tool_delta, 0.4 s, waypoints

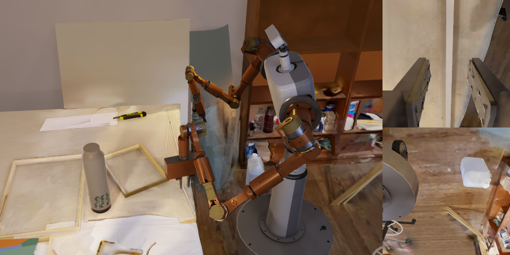R 77 1343 2083, 31 95 3, -5 -1 100, 84. L -29 1205 1325, 1 100 1, 95 -1 31, 23. Base. Camera 1246, 0 56 83, 100 0 0

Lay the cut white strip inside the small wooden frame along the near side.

R500500499500500500500 L500499532501501500499 B500500500
